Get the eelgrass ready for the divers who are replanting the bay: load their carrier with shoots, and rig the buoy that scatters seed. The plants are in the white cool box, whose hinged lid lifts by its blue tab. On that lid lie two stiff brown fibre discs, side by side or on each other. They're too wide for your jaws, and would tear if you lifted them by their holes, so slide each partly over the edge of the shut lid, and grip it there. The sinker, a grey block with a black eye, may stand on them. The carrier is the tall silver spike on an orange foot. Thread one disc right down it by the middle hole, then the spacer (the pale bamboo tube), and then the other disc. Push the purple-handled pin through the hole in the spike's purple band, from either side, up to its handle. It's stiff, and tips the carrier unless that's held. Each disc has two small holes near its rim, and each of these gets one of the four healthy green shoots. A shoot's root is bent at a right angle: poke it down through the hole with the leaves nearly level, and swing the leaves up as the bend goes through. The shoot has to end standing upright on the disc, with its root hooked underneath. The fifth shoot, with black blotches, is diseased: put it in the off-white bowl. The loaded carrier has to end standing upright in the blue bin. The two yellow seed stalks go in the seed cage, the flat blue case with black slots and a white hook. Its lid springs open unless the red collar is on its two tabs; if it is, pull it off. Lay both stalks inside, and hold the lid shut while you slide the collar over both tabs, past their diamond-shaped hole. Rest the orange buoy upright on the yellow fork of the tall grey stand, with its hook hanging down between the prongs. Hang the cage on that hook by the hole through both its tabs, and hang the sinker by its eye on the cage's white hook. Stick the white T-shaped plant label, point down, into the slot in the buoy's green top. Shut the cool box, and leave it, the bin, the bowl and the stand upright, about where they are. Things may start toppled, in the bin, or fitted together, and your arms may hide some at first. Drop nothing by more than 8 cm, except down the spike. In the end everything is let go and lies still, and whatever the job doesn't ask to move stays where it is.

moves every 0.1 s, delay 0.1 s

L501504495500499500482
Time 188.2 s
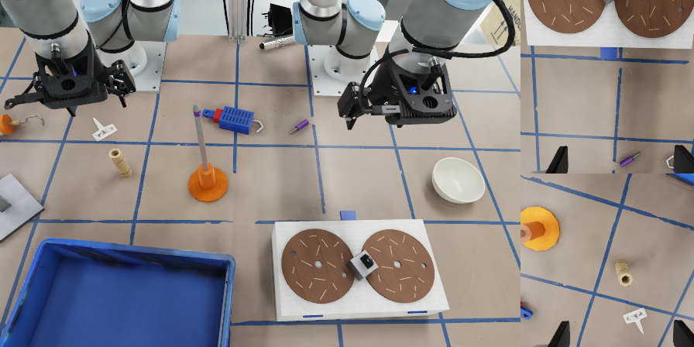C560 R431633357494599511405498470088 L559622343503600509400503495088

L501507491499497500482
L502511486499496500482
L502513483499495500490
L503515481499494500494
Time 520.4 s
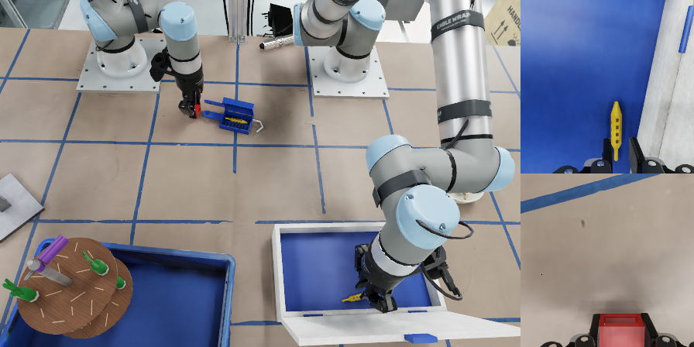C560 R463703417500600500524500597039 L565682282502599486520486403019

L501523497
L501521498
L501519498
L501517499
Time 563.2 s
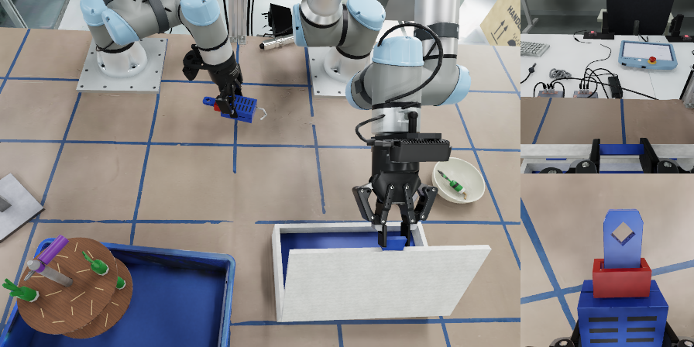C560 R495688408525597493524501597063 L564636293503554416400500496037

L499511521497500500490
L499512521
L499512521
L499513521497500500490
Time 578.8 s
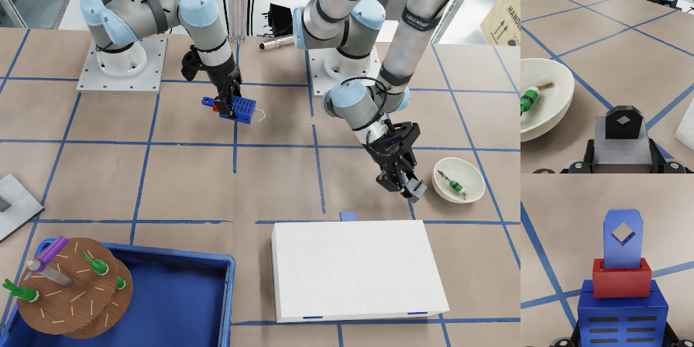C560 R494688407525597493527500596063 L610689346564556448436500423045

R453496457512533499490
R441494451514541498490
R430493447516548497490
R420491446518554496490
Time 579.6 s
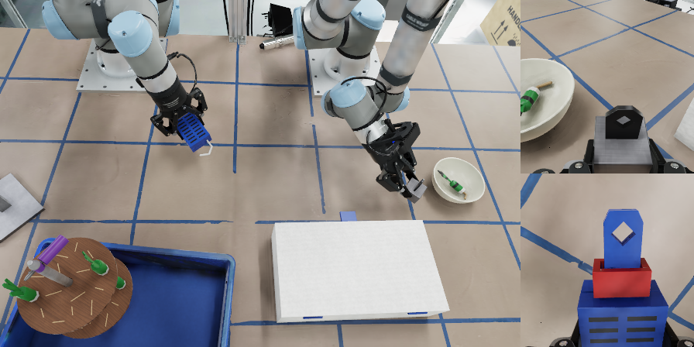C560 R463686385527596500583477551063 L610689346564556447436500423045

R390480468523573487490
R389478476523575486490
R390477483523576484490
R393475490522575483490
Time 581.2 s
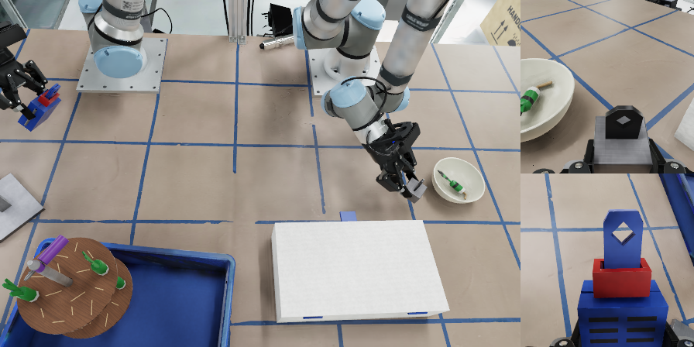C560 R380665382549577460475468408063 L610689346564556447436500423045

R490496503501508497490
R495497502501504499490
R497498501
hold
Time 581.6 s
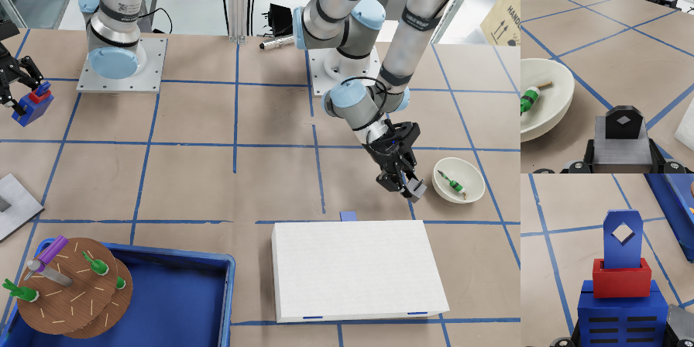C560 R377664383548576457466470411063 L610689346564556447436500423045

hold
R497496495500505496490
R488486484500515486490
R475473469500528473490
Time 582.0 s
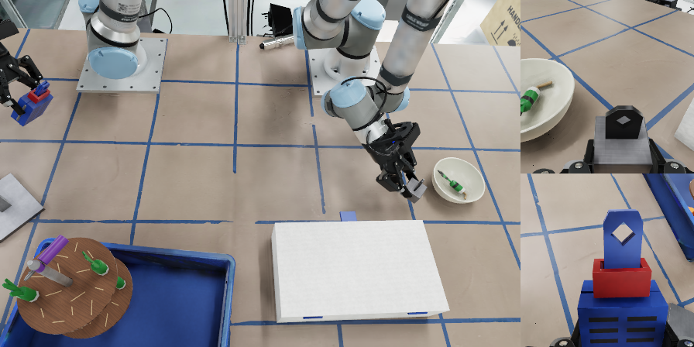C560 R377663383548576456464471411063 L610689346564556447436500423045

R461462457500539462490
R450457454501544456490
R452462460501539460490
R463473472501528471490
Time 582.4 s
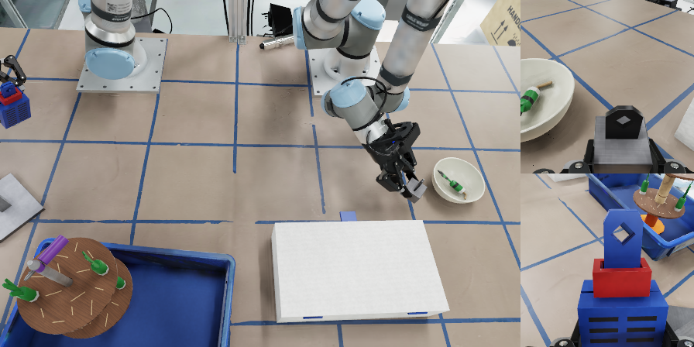C560 R370656374552562442436484425063 L610689346564556447436500423045

R475483483500517482490
R486491491500509490490
R493496495500504495490
R497498498500502498490
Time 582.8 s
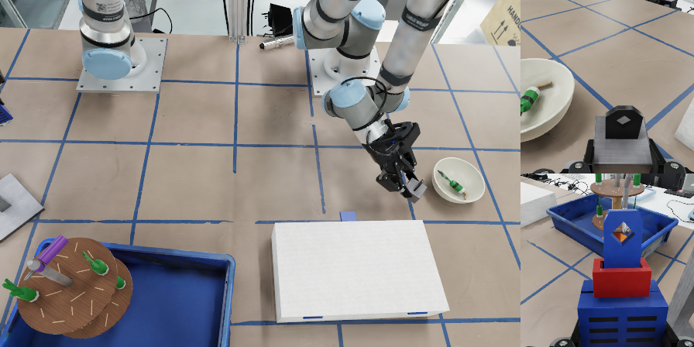C560 R362650369552552432421498438063 L610689346564556447436500423045

R498499499
hold
hold
L491500498501503500490
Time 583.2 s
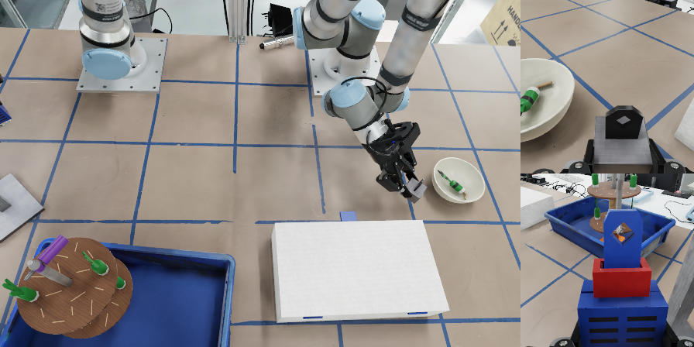C560 R362650369552552432421499439063 L610689346564556447436500423045

L465500493503509500490
L427501489505519499490
L385501488508529498490
L398501491507526498490
L372501498509532497490
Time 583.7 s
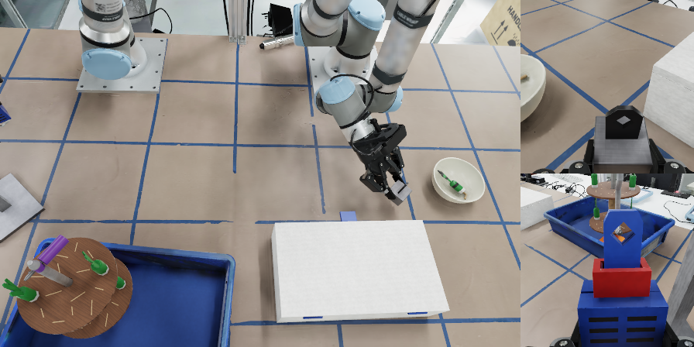C560 R362650369551552432420499439063 L596689344557558442427503432045

L353501510510537496490
L378500511508531496490
L365500524508534495490
L366499534508535494490
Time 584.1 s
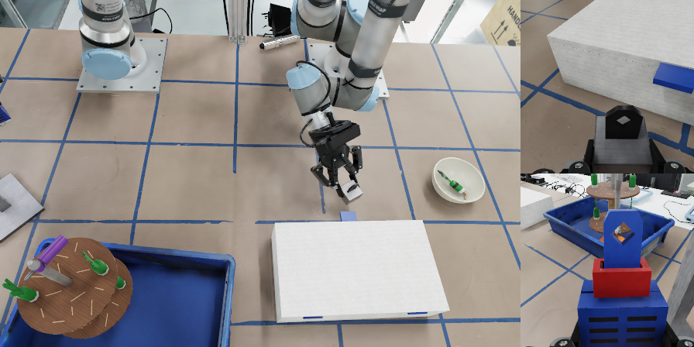C560 R362650369551552432420499439063 L565690344542561433412510454045

L395499530506527495490
L402499535506526495490
L425499530504520496490
L448499523503514497490
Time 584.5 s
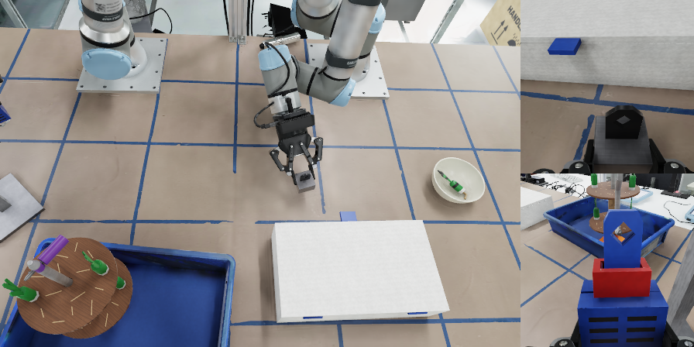C560 R362650369551552432420499439063 L538690352527564428404516478045

L467499515502509498490
L482499509501505499490
L491499504
L496499502
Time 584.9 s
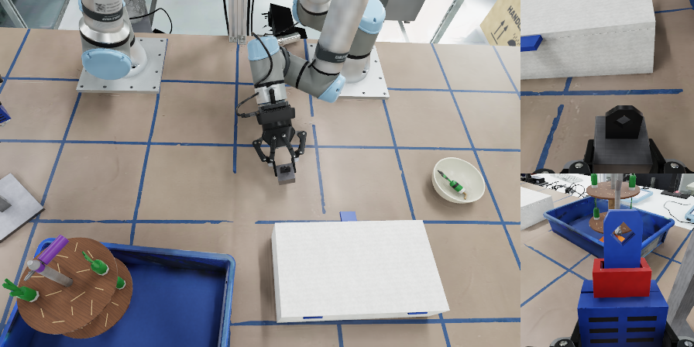C560 R362650369551552432420499439063 L528690357522565427403518487045

L498499501
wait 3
L493500498500502501490
L476502491501505501490
L450504481502511502490
L417506472503517503490
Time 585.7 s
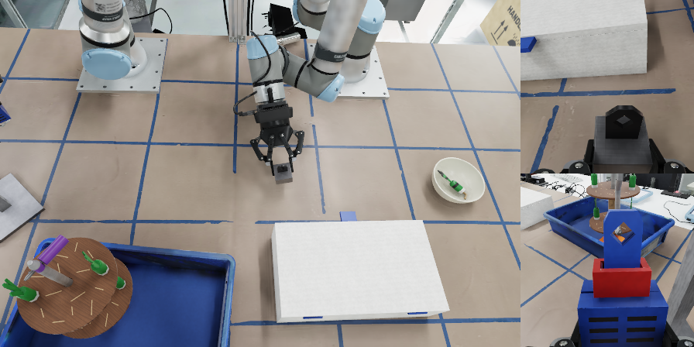C560 R362650369551552432420499439063 L525689356520565426402518489045

L383507466504524504490
L400506472503521504490
L376504473504525504490
L354502479504530505490
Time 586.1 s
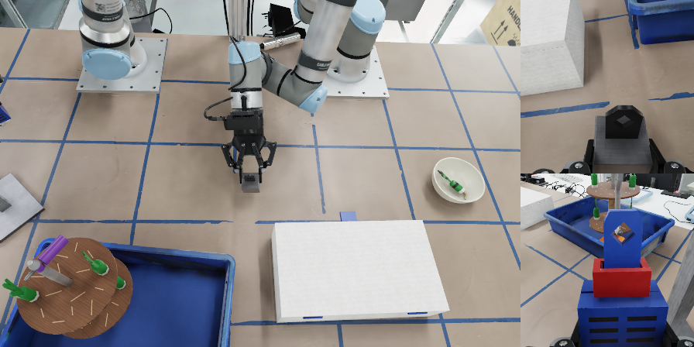C560 R362650369551552432420499439063 L503690349506567426401515506045

L379501485504525504490
L354498492504529504490
L391498497503522503490
L367494506503527504490
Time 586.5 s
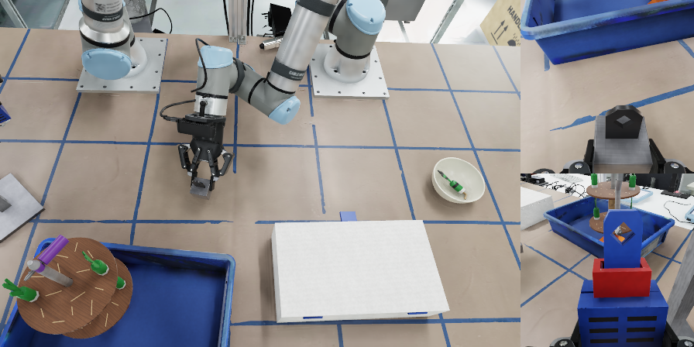C560 R362650369551552432420499439063 L471690345487569429405511528045

L347490518504531504490
L373492518503526504490
L359488529503529504490
L397491525502521503490
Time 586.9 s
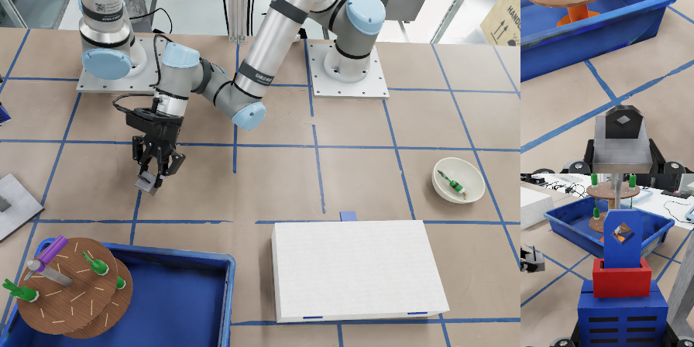C560 R362650369551552432420499439063 L439688348469570436413507549045

L386487535502524504490
L382485544502526504490
L406488537502521503490
L407486542502521503490
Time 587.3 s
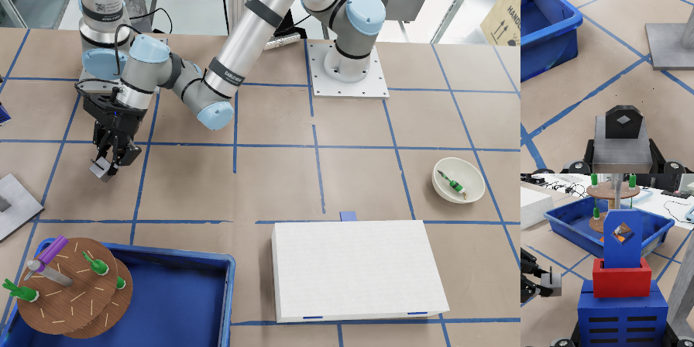C560 R362650369551552432420499439063 L412685356455570445425503566045

L419487540502519503490
L435490534501515502490
L454493525501511501490
L472497516500506501490
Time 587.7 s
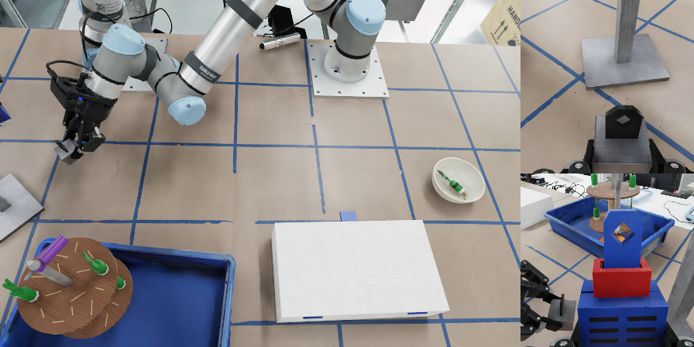C560 R362650369551552432420499439063 L392681366445570454436500577045

L485499508500503500490
L493501504
L497502502
L499502501
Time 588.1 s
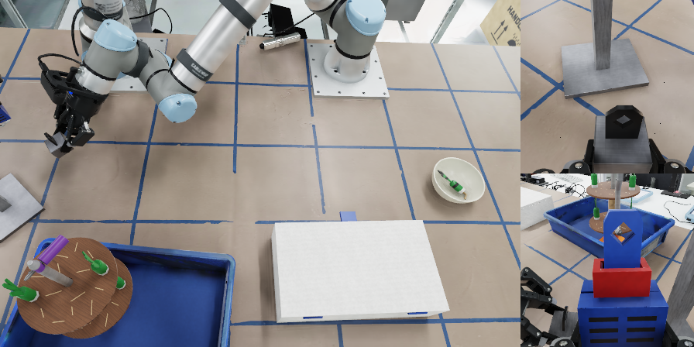C560 R362650369551552432420499439063 L387680369443569456439500579045

L500503500
L500503500
L500502499
L500502499
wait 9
R502502497499500499490
R505503495
R507505492499499498490
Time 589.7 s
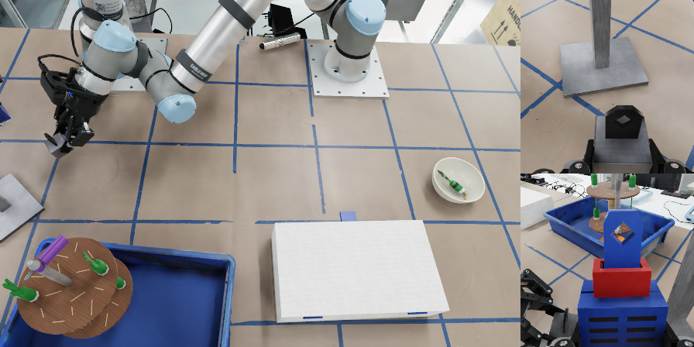C560 R362650368551552432420499439063 L387681369443570456439500579045

R508506491
R508506490499499498490
R508506491
R507506491499500498490
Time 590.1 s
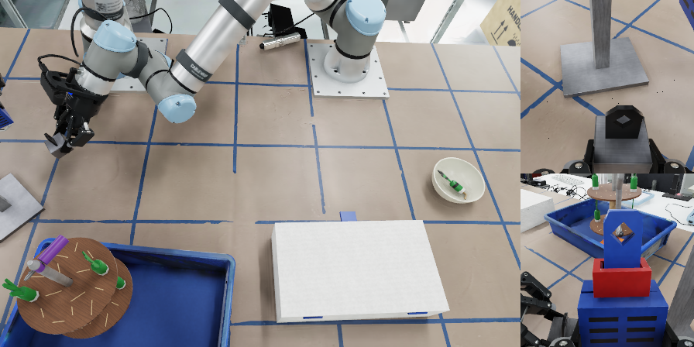C560 R363651366553550432421499439063 L387681369443570456439500579045

R507506491
R507506492498500498490
R507506492
R507506492
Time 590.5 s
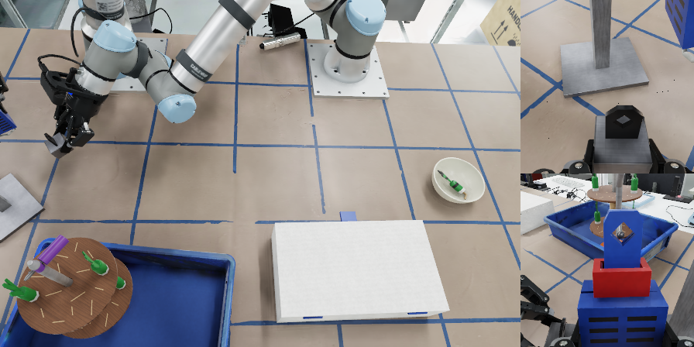C560 R365652364553549431421500439063 L387681369443570456439500579045

R507506492
R507506492499500499490
R507506491499500498490
R507505491497500497490
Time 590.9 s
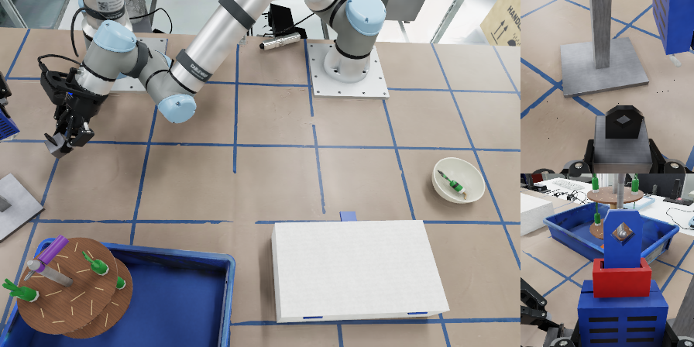C560 R366654362554548431421499439063 L387681369443570456439500579045

R507504491496500496490
R505503493496500497490
R505502494496500497490
R505502494495500496490
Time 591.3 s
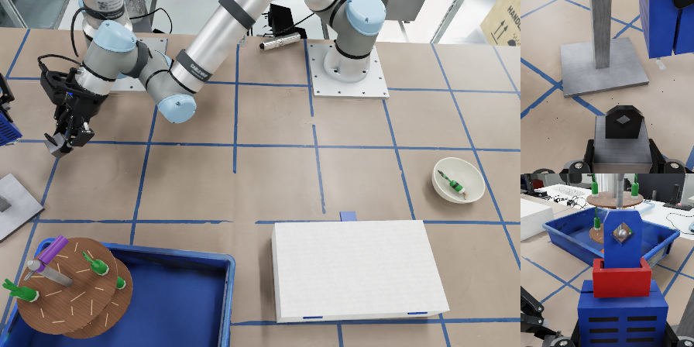C560 R368655360555545429421500439063 L387681369443570456439500579045

R505502494496500496490
R505502494495500496490
R505502495496500496490
R505502495496500497490
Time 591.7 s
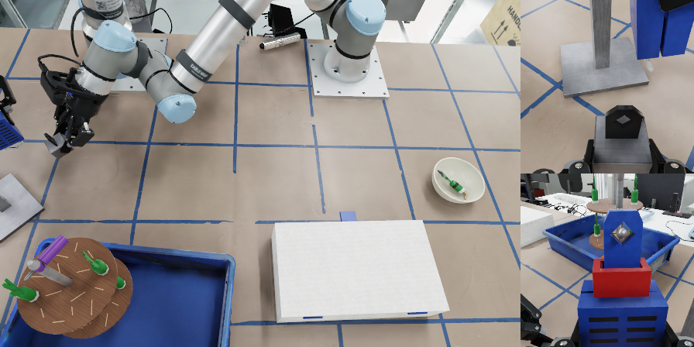C560 R369655359556540428421500439063 L387681369443570456439500579045

R504501496496500497490
R504501496496500497490
R504501496497500497490
R504501496497500497490
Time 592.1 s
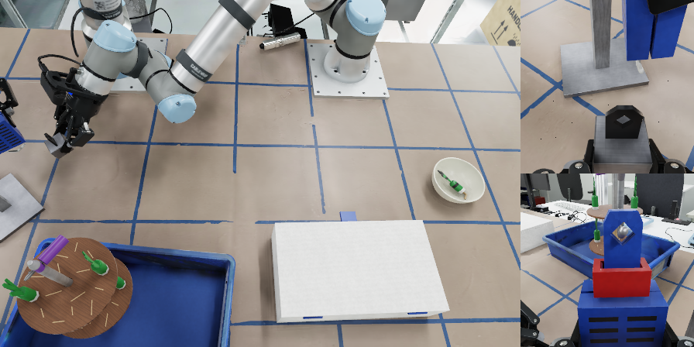C560 R370655358557537426421500439063 L387681369443570456439500579045

R503501496497500497490
R503501497497500497490
R503501497497500498490
R503501497497500498490
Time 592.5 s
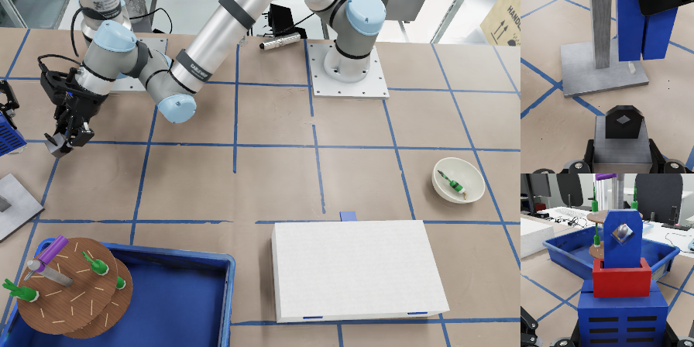C560 R370655357558533425421500439063 L387681369443570456439500579045

R503501497497500498490
R503501497497500498490
R503501497497500497490
R503501497497500497490
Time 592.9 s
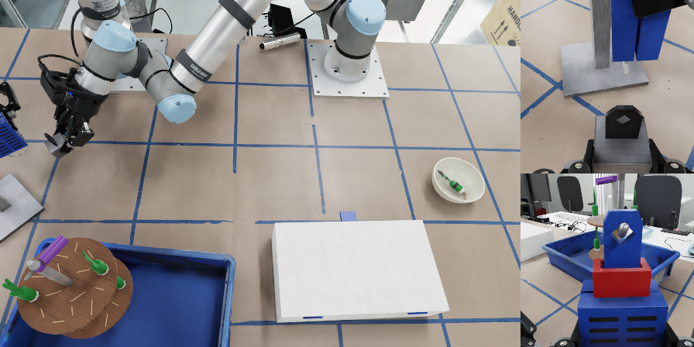C560 R371656356558531424421499439063 L387681369443570456439500579045

R503501497498500497490
R502501498
R501501498
hold
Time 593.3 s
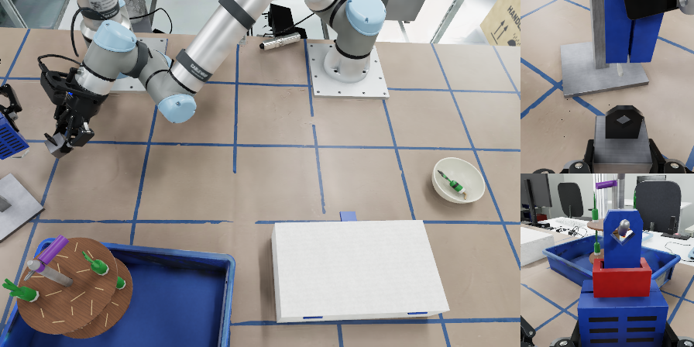C560 R372656356559528424421500439063 L387681369443570456439500579045

hold
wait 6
L496500497
L492500494
L489500492
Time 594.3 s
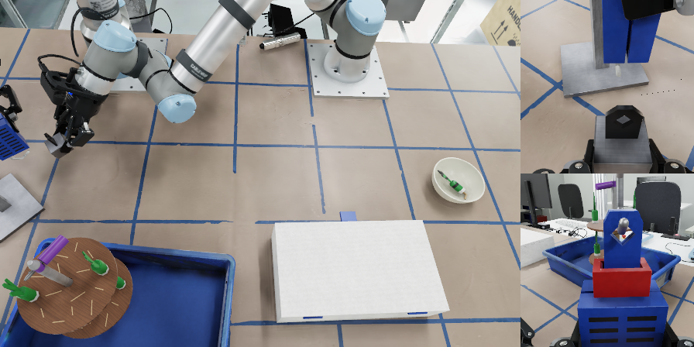C560 R372656355559527424421500439063 L386681369443569456439500579045

L486503490
L485503489
L485503488
L486504489501499500490
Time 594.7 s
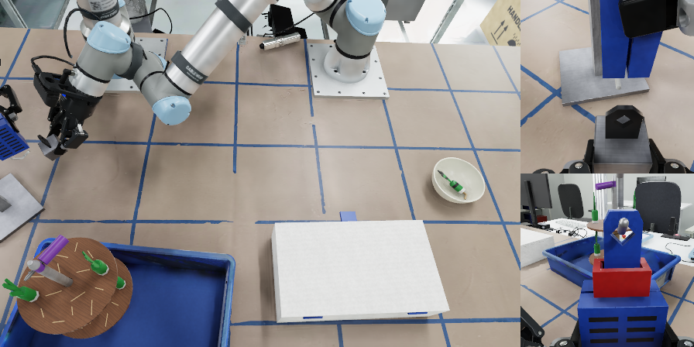C560 R372656355559527424421500439063 L383680366443569456439500579045

L488506490500499501490
L490507491
L491508492
L491508492499500501490
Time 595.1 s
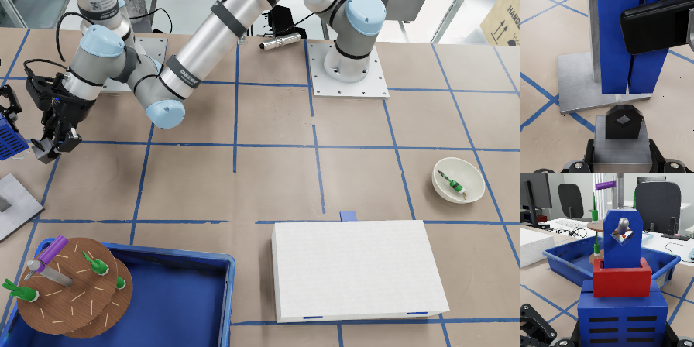C560 R372656355559527424421500439063 L380681364443569456439500579045

L492507492
L492507492498500502490
L492507493498500503490
L492507493497500504490
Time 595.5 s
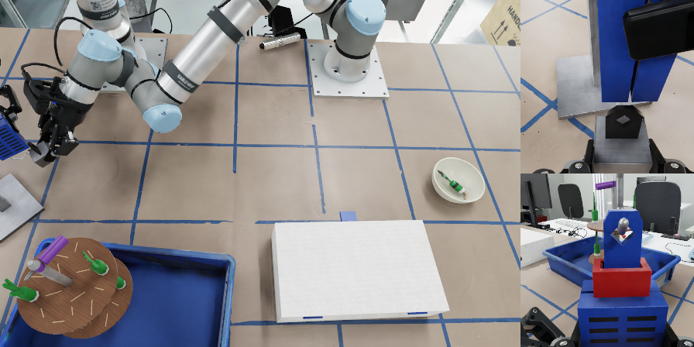C560 R372656355559527424421500439063 L378682363442568455439500579045

L491508493497500504490
L491508493497500504490
L491507493497500504490
L493506494497500503490
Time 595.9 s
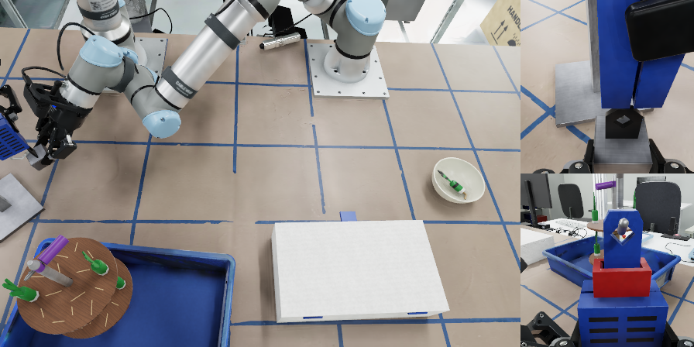C560 R372656355559527424421500439063 L376683361440565453439500579045

L494506494497500503490
L495506494497500503490
L495505495498500503490
L495505495498500503490
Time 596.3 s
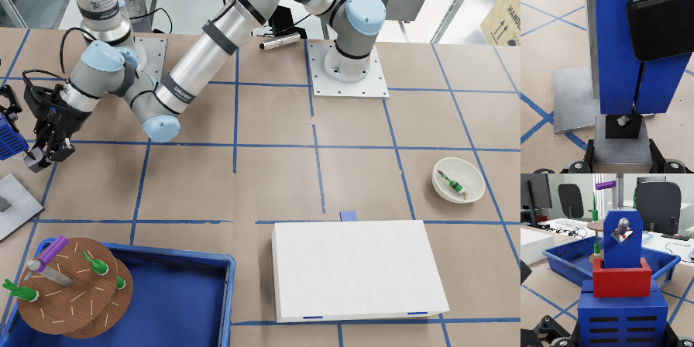C560 R372656355559527424421500439063 L374684360438562452439500579045

L495505495498500503490
L495505496498500502490
L496505496
L496505496498500502490
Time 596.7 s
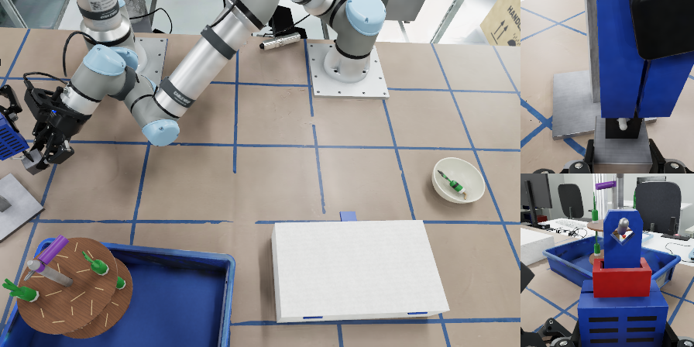C560 R372656355559527424421500439063 L373685359436559451439499579045

L497505497
L497505497
L497504497499500502490
L497504497
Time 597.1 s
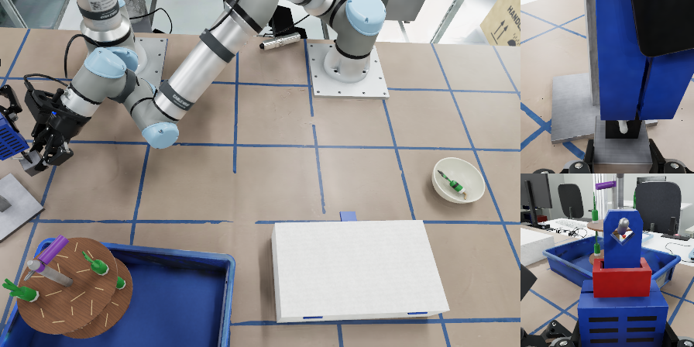C560 R372656355559527424421500439063 L372685358435558450439500579045

L497504497499500502490
L497504497
L497504497499500502490
L497504497
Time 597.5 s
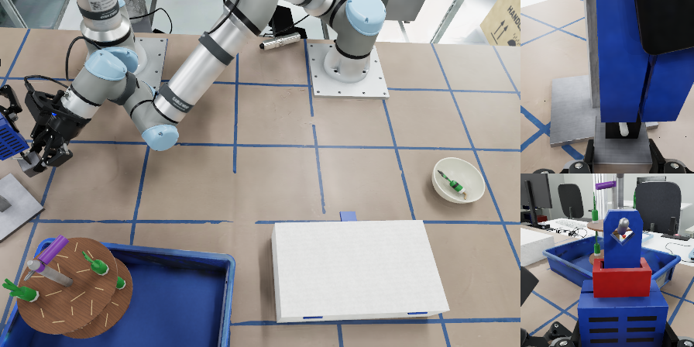C560 R372656355559527424421500439063 L372686358434556450439499579045

L497504497498500502490
L497505497
L498505497
L498504498
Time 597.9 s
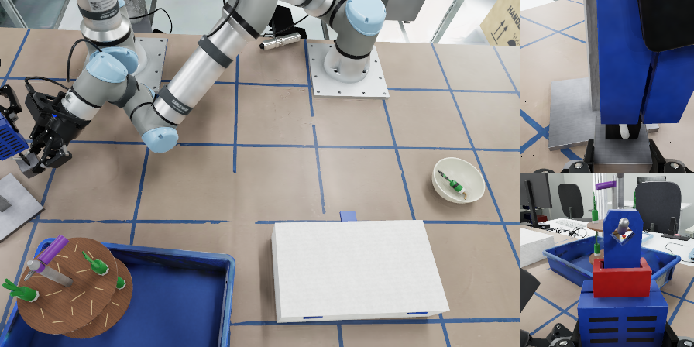C560 R372656355559527424421500439063 L371686357433555449439499579045

L499504498
L500503499
L500503499
L500502499
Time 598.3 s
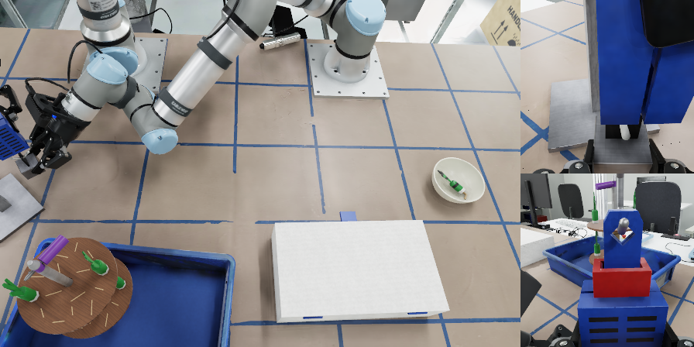C560 R372656355559527424421500439063 L370687357433554449439499579045

L500503500
L500503500
L500503500
L500503500
L500503500
L500502500
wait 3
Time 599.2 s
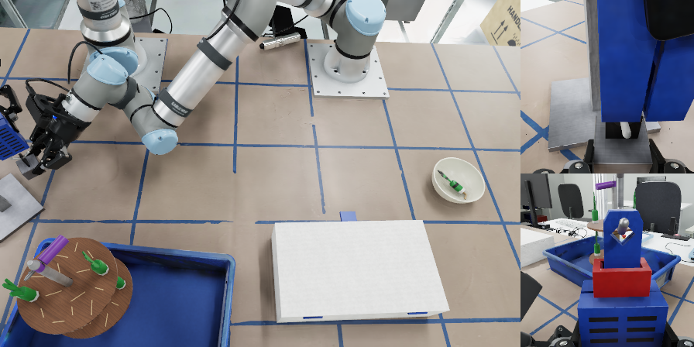C560 R372656355559527424421500439063 L371687356433554449439500579045

hold
L500500500500500500519
L500500500500500500519
L500500500500500500519
L500500500500500500519
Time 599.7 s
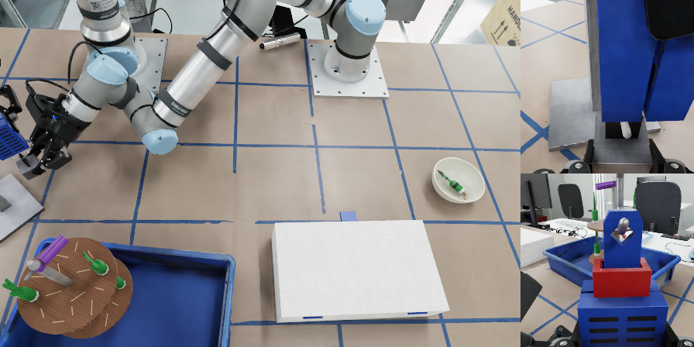C560 R372656355559527424421500439063 L371687356433554449439500579046

L500500500500500500518
hold
hold
hold
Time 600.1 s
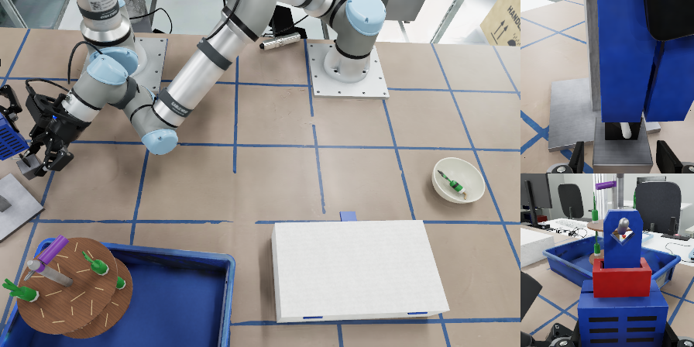C560 R372656355559527424421500439063 L371687356433554449439500579064

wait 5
L504497503
L508494506
L512491509
L514486511
R500500500500500500519 L516484512
R500500500500500500519 L516484513
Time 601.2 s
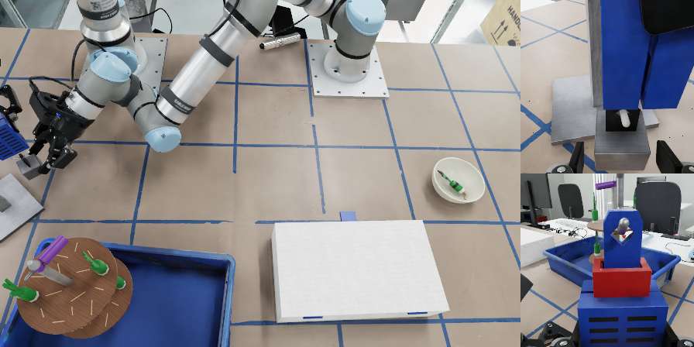C560 R372656355559527424421500439063 L373686358434554449439500579064

R500500500500500500519 L516483514
R500500500500500500519 L516483514
R500500500500500500519 L516483514
R500500500500500500506 L517484514
